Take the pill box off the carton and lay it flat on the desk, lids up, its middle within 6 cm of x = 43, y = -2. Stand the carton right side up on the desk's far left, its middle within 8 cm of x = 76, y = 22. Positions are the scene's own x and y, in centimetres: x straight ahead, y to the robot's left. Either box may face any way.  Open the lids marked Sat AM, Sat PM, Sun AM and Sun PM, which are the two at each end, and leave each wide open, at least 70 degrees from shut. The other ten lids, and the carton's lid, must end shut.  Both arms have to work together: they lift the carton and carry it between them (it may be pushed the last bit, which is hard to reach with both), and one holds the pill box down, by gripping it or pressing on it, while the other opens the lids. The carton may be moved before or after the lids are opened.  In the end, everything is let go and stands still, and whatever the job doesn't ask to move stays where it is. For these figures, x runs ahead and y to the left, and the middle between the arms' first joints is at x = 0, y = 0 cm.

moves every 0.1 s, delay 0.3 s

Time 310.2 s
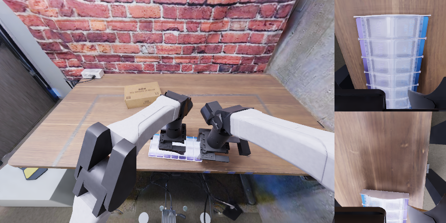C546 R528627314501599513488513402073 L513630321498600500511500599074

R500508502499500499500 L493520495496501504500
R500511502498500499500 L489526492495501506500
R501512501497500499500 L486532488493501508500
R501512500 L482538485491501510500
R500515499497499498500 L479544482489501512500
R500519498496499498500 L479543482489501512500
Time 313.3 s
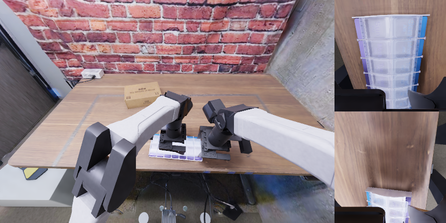C546 R529625315500598518489517402074 L513630321499600501511499599074

R498517492492501499500 L479542480488501513500
R498515496495501498500 L479542480488501513500
R498503500 L479542480488501513500
R498503503500501499500 L479542480488501513500
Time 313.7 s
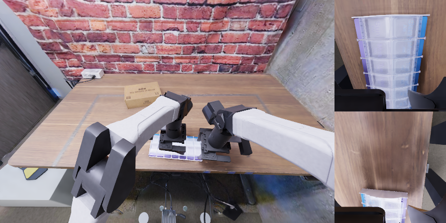C546 R529629313500599511489511401074 L513630321499600501511499599074

R499500507503501498500 L479542480488501513500
R499496510505501498500 L479542480488501513500
R499490514508501498500 L479542480488501513500
R499484517510502498500 L479542480488501513500
R500477521513502498500 L479542480488501513500
R500471523516502499500 L479542480488501513500
R500467525517502499500 L479542481488501513500
R501463529520503498500 L479542481488501513500
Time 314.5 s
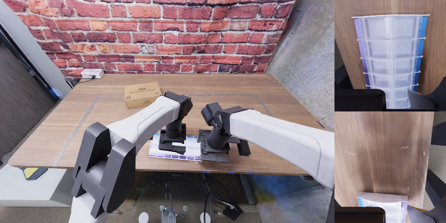C546 R529629314501599513489513401074 L513630321499600501511499599074

R501462528519503498500 L479542480488501513500
R501463529519503498500 L479542480488501513500
R502466531520503498500 L479542480488501513500
R502467533520503497500 L479542480488501513500
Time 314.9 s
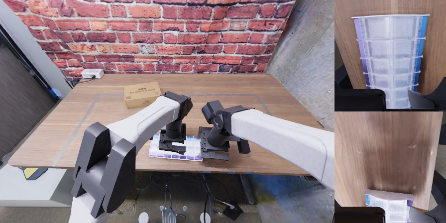C546 R529626317501598518489518402074 L513630321499600501511499599074

R501470530512503498500 L479542480488501513500
R500474527503502500500 L479542480488501513500
R499478525495501501500 L478542480488501513500
R500490517487500502500 L478542480488501513500
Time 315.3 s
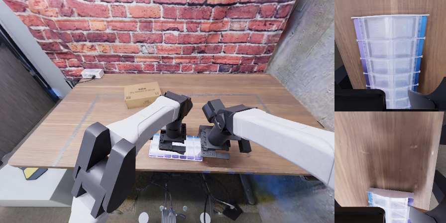C546 R529625317501598520489520403074 L513630321499600501511499599074

R502505496477499501500 L478542480488501513500
R501512479471498501500 L478542480488501513500
R500506478477498501500 L478542479488501513500
R499501478483498501500 L478542480488501513500
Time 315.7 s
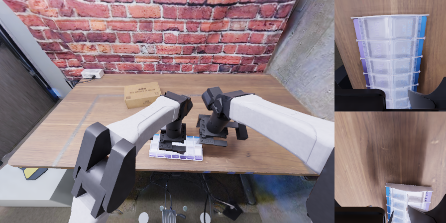C546 R529622328500599516487516402074 L513630321499600501510499599074

R500497481488499501500 L478542480488501513500
R499497487492499501500 L478542479488501513500
R499499492493499501500 L478542479488501513500
R499498494495500501500 L478542480488501513500
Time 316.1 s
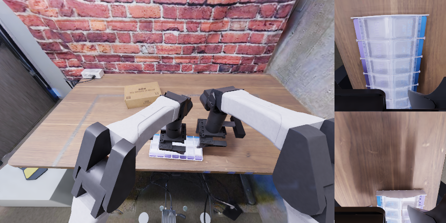C546 R529626324499600497489497401074 L513630321499600501510499599074

R499498497497500501500 L478543479488501513500
R499498497 L478542480488501513500
R499498497 L478542480488501513500
R500498496 L478542479488501513500
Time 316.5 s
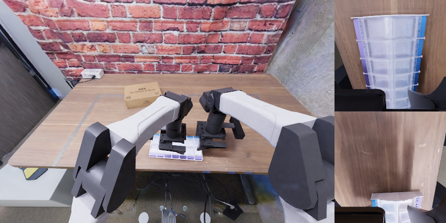C546 R529628323499600494489493401074 L513630321499600501510499599074

R500498496 L478542480488501513500
R500498496 L478543479488501513500
R500498496 L478542479488501513500
R500498495 L478542480488501513500
R500498496 L478543479488501513500
R500498496 L478542479488501513500
R500498497 L478542480488501513500
R500498498 L478542480488501513500
R500498499 L478542480488501513500
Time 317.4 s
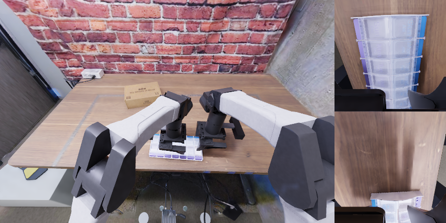C546 R529628323498600493489493401074 L513630321499600501510499599074

R500498500 L478542479488501513500
R500498501 L478542480488501513500
R499498502 L478542480488501513500
R499498502 L478542480488501513500
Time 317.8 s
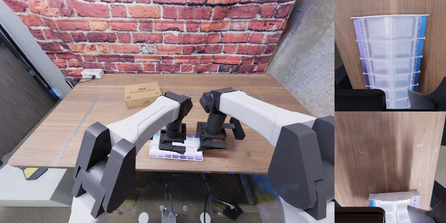C546 R529628322498600492489491401074 L513630321499600501510499599074

R499498502 L478542479488501513500
R499498503 L478542479488501513500
R499498502 L478542480488501513500
R499499502 L478542480488501513500
L478542480488501513500
L478542479488501513500
R500503501 L478542479488501513500
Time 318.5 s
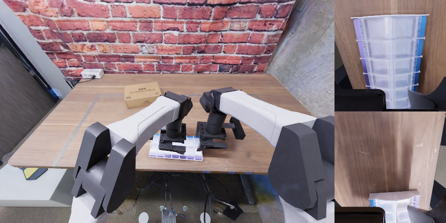C546 R529628322498600492489492401074 L513630321499600501510499599074

R500507502499500500500 L478543479489501513500
R500510501498500499500 L478543479489501513500
R500513499497500499500 L478542480490501513500
R501514498497500499500 L478542480489501513500
R501515497496500499500 L478542480489501513500
R501518496496500499500 L478542479489501513500
R501521495495500499500 L478542479489501513500
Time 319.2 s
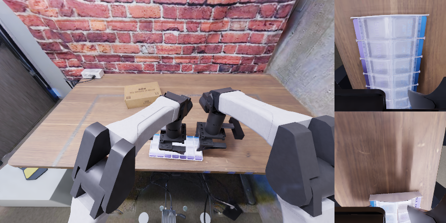C546 R529629323498600491489491401074 L513630321499600502510498599074

R501521493494500499500 L478542480489501513500
R501521492494500499500 L478542480489501513500
R501518485491500499500 L478542479489501513500
R500515478488500500500 L478542479489501513500
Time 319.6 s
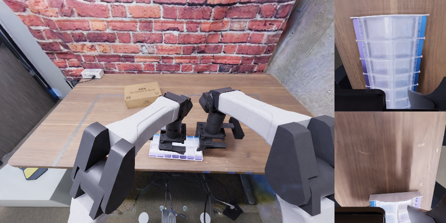C546 R529629323498600491489490401074 L513630321500600502510498599074

R499511475488500500500 L478542479489501513500
R499507473487500501500 L478542479489501513500
R499503472488500501500 L478542479489501513500
R499499472488500501500 L478542479488501513500
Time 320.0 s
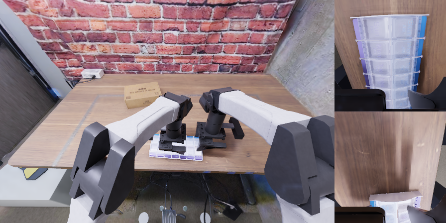C546 R529629323497599490488490401074 L513630321500600502510498599074

R500496473489500500500 L478542479488501513500
R500493473490499500500 L478542479488501513500
R500489474492499500500 L478542479488501513500
R500486476493499500500 L478542479488501513500
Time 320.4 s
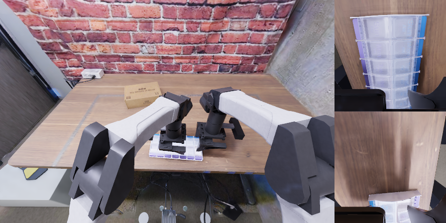C546 R528629322496599488488488401074 L513630321500600502510498599074

R501483477494499500500 L478542479488501513500
R501479477495499500500 L478542480488501513500
R501476477496499500500 L478542480488501513500
R501472477496499501500 L478542479488501513500
R501470477497499501500 L478542479488501513500
R501471477497499501500 L478542479488501513500
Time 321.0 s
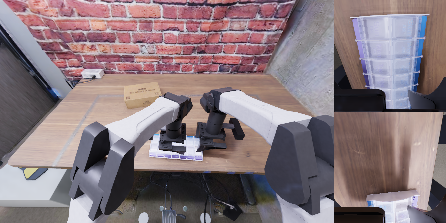C546 R528628321496599488488488401074 L513630321500600502510498599074

R502478488501499499500 L478542479488501513500
R502485499505499498500 L478542479488501513500
R503497510508499496500 L478542479488501513500
R504506520511499495500 L478542479488501513500
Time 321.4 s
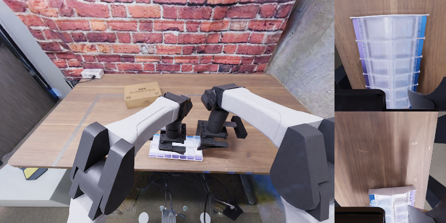C546 R528623321495599491488490401074 L513630321500600502510498599074

R503514516507499495500 L478542479488501513500
R503523511503499496500 L478542479488501513500
R502524504499499497500 L478542479488501513500
R502524499497499497500 L478542479488501513500
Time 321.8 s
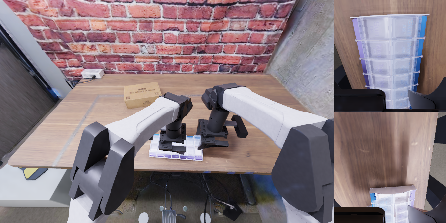C546 R529624323496600494488494401074 L513630321500600502510498599074

R501516497498499498500 L478542479488501513500
R500508495498499498500 L478542479488501513500
R500503491498499499500 L478542479488501513500
R500500487496499499500 L478542479488501513500
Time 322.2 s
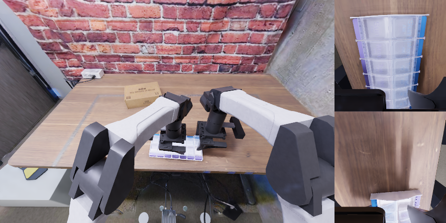C546 R529628323497600490488490401074 L513630321500600502510498599074

R500494483495499500500 L478542479488501513500
R499488480495499500500 L478542479488501513500
R499484477494499501500 L478542479488501513500
R498479477495499502500 L478542479488501513500
R497476475495500503500 L478542479488501513500
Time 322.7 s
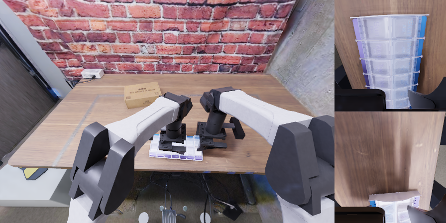C546 R529628321497599488488488401074 L513630321500600502510498599074

R497473470493500503500 L478542479488501513500
R497474467491500503500 L478542479488501513500
R497479466489500503500 L478542479488501513500
R497483471491500502500 L478542479488501513500
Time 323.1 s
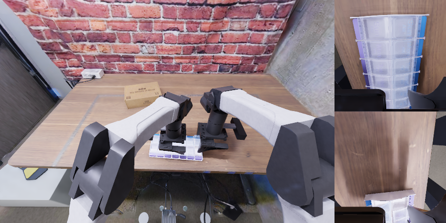C546 R529625318496599485488485402074 L513630321500600502510498599074

R498483478494500502500 L478542479488501513500
R498485484497499501500 L478542479488501513500
R498486488 L478542479488501513500
R498487491 L478542479488501513500
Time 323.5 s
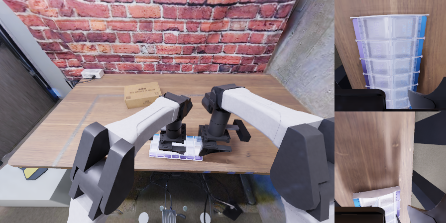C546 R528623313494597476488476404074 L513630321500600502510498599074

R498487493 L478542479488501513500
R499485501507499500500 L478542479488501513500
R500485507512499499500 L478542479488501513500
R502489511514499498500 L478542479488501513500
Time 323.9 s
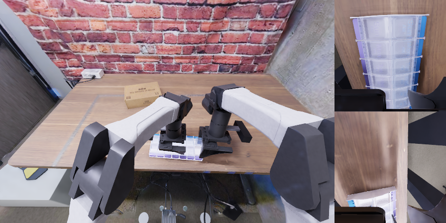C546 R528622311494596474488474404074 L513630321500600502510498599074

R502496513512499498500 L478542479488501513500
R501501516512499497500 L478542479488501513500
R501504518512499496500 L478542479488501513500
R502503518513498495500 L478542479488501513500
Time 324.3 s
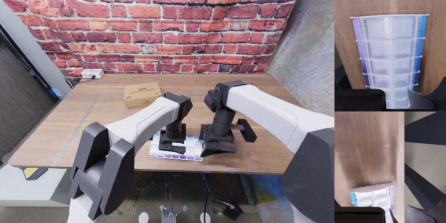C546 R529617311493598480488480403074 L513630321500600502510498599074

R502500520515498495500 L478542479488501513500
R501498520515499495500 L478542479488501513500
R501498518514499496500 L478542479488501513500
R501500515511499497500 L478542479488501513500
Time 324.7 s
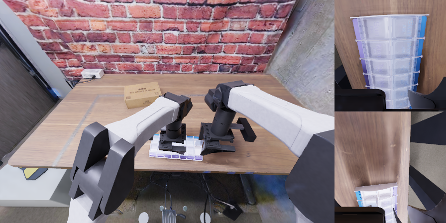C546 R529618313495599486489486402074 L513630321500600502510498599074

R501501512508500497500 L478542479488501513500
R500502510507500497500 L478542480488501513500
R501502509506500497500 L478542479488501513500
R500502509506500497500 L478542479488501513500
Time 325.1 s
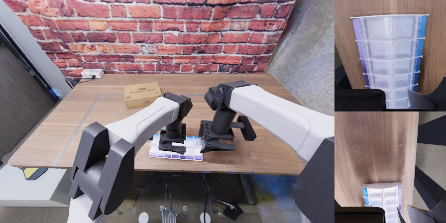C546 R529617315496600493489492401074 L513630321500600502510498599074

R500500508505500498500 L478542479488501513500
R500499506504500499500 L478542479488501513500
R500499504 L478542479488501513500
L478542479488501513500
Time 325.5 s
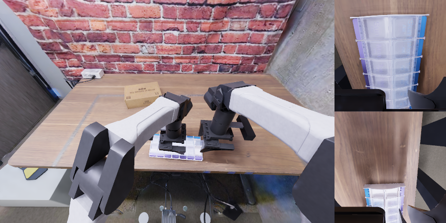C546 R529618317498600496490496401074 L513630321500600503510498599074

L478542479488501513500
L478542479488501513500
L478542479488501513500
L478542479488501513500
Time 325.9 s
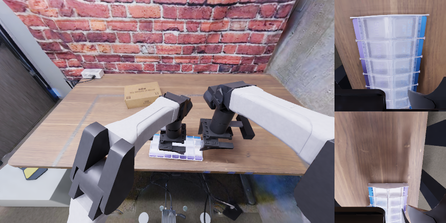C546 R529617318498600499490499401074 L513630321500600503510498599074

L478542479488501513500
L478542479488501513500
L478542479488501513500
L478542479488501513500
L478542479488501513500
L478542479488501513500
L478542479488501513500
L478542479488501513500
L478542479488501513500
L478542479488501513500
L478542479488501513500
L478542479488501513500
R500500499 L486531486491501510500
R500499500 L495520493493501506500
L498516496494501504500
R500498501 L498502496496501503500
R499497501 L498488496497501501500
R499497502 L497485495
R499495503 L497473495
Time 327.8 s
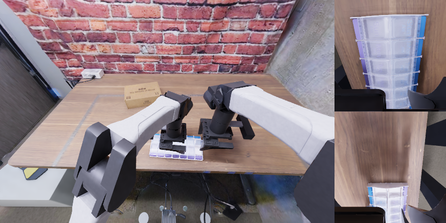C546 R529617318498600499490499401074 L514630322499600502510498599074

R499494504 L496461494
R499494504500499500500 L496460493
R499497504 L494466490497501501500
R499499502 L485480487497501502500
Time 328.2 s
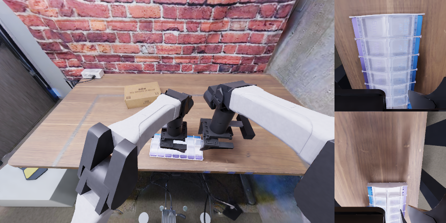C546 R529616318498600499490499401074 L515626323500600502510498599074

R499500502 L478490487497500503500
R488501502498498499500 L465491488499500502500
R478502503498498499500 L458480496504501500500
R477503503498498499500 L463468507509501497500
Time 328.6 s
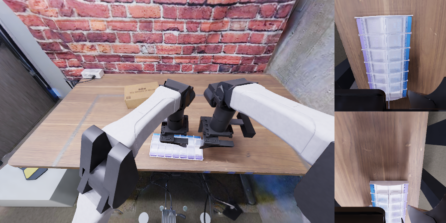C546 R529615319498600500490500401074 L513624320497600498510502599074

R477508502497499499500 L464463515513501495500
R481511501495500499500 L463468514513503495500
R480510503496500499500 L457474509511503497500
R478510502496500499500 L453477510511503498500
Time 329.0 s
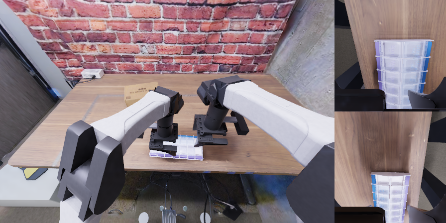C546 R522613319497600502493502400074 L502624319497600497508503600074

R477510501496499498500 L452477511511503498500
R477510501496500498500 L453477510511504498500
R485510501496500498500 L468476509511505499500
R483511501496500498500 L468477508511505499500
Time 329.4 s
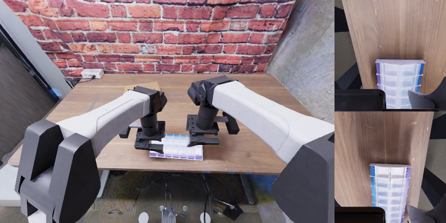C546 R515614320497600501495501400074 L488624320498600499506501600074

R478511502496500498500 L465478507511505499500
R477512502497500499500 L465479505510504499500
R472515500496500498500 L463479507510503500500
R470518499496500498500 L468480507511503500500
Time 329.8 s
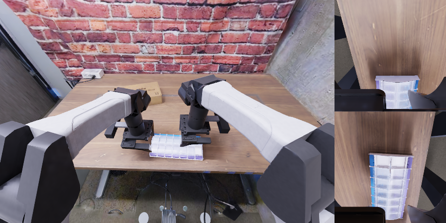C546 R508614321497600501496501400074 L478624321500600504507496600074

R477525503497500498500 L479489504510504500500
R488533500496500498500 L487497501509504500500
R498529500496501498500 L494495503508504500500
R501529503497502498500 L496494506508503500500
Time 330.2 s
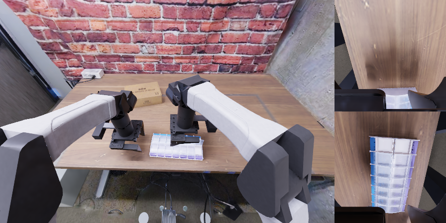C546 R497616322497600502499501400074 L467625322500600507506493600074

R501529505 L497492511508503500500
R501527506 L497491510507502500500
R501527506 L496492507506502500500
R500526507 L496495504505502500500
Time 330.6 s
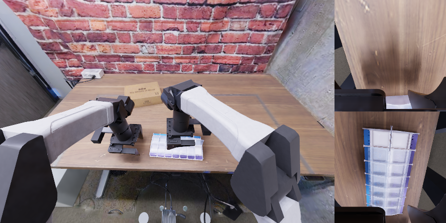C546 R497620320499600499499499400074 L467629322500600510508490599074

R500524507 L495495501504502501500
R500524507 L495492501503502501500
R500524507 L496489503503502501500
R501523507 L496488503503502501500
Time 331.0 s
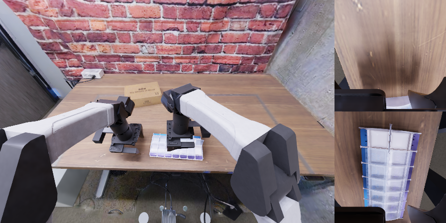C546 R497623320499600498499498400074 L467631322501599511508489599074

R501524506 L496488503503502501500
R501525507 L496488503503502501500
R501524506 L496488503503502500500
R501522506 L496488503503501500500
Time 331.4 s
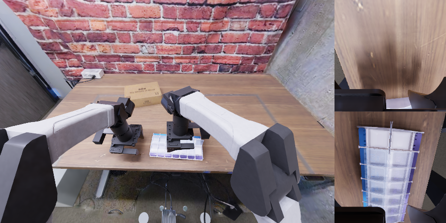C546 R497625320499600499499499400074 L467631322501599511508489599074

R501520506 L497489504503500500500
R501519505 L499489503
R501519505 L500491503
R502519504 L500495502
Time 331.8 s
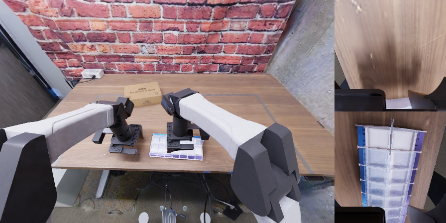C546 R496626320498600499499499400074 L466630322501599512509488599074

R501517503
R501511502 L500501498
R500509501 L500501497
R500509501 L500501497
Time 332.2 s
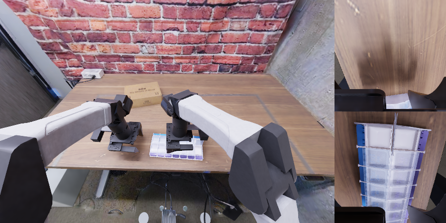C546 R496628321499600499499499400074 L466628324501599515509485598074

R500509501 L500501498
R500508501 L500501498
R500509501 L500501498
R500508501 L500501498
R500509501
R500509501
R500509501
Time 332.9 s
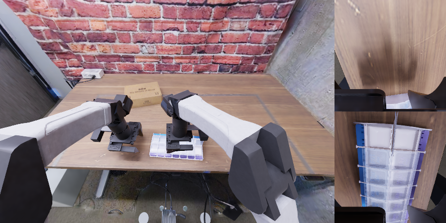C546 R496628321499600499499499400074 L466628323501599514509486599074

R500509501 L510495498
R500509501 L520488497
R500509501 L527487497
R500509501 L532489498
R500508501 L524494498
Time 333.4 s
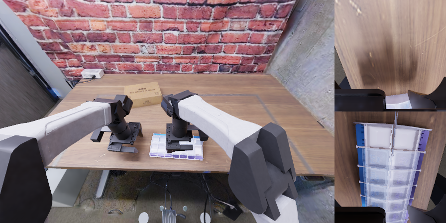C546 R496628321499600499499499400074 L467627323501599513509487599074

R500508501 L518499498
R500509501 L514502499
R500509501 L515503500
R500509501 L516504500
